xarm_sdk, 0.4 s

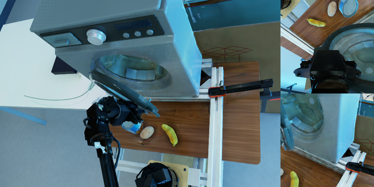R 178 50 251, 33 -14 -94, 59 80 9, 23. Camera 7 -250 812, 33 45 -83, 18 -90 -41
arm.set_servo_cartesian([177.5, 50.4, 250.8, 174.7, 20.1, 141.8])
arm.set_gripper_position(387)

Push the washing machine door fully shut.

arm.set_servo_cartesian([224.4, 26.4, 249.5, 172.7, 22.0, 150.7])
arm.set_gripper_position(404)
